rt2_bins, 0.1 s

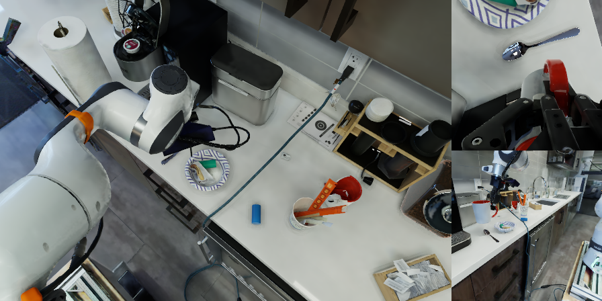R 564 243 182, 10 25 -96, -89 46 3, 16. Camera 323 -171 944, 34 30 -89, 67 -75 0

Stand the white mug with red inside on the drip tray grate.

0 129 137 125 128 128 127 254
